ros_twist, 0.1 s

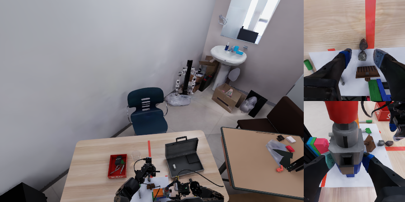R 166 -82 99, 0 95 -32, 100 0 -1, 44. L 314 31 52, 18 0 -98, -10 -99 -2, 40. Camera -103 26 1256, 70 -5 -71, -8 -100 -1

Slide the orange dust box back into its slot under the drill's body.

right_twist: {linear: {x: 0.000, y: 0.000, z: 0.000}, angular: {x: 0.00, y: 0.00, z: 0.00}}
right_gripper: {position: 0.030}
left_twist: {linear: {x: 0.010, y: 0.003, z: 0.012}, angular: {x: 0.00, y: -0.05, z: -0.01}}
left_gripper: {position: 0.040}
